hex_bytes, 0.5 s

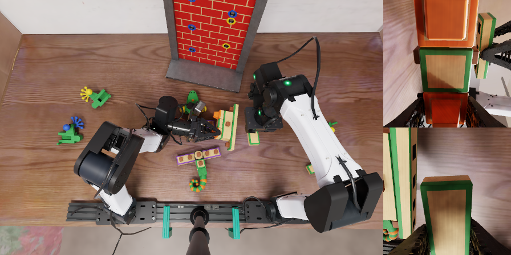R 186 705 250, -12 99 -2, 99 12 4, 31. L 71 751 248, 98 15 -14, 15 -99 -6, 30. Camera 873, -1 94 34, 100 1 0

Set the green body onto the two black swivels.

83261084786F80F951C9F8097FD80D7F47FF800C9D
